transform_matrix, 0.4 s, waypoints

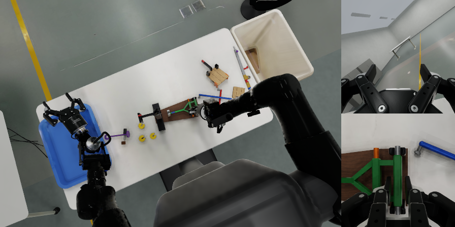R 322 -128 48, 32 3 -95, -8 -100 -6, 23. L 539 455 228, 94 30 13, 32 -72 -62, 88. Camera 235 51 926, 11 -4 -99, -33 -94 0
right matrix: 0.944 -0.077 0.322 0.322 -0.091 -0.995 0.030 -0.128 0.318 -0.057 -0.946 0.048; gripper: 0.023
left matrix: 0.092 0.317 0.944 0.539 -0.625 -0.719 0.303 0.455 0.775 -0.618 0.132 0.228; gripper: 0.088

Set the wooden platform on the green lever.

right matrix: 0.941 -0.082 0.328 0.317 -0.096 -0.995 0.027 -0.131 0.324 -0.057 -0.944 0.092; gripper: 0.024
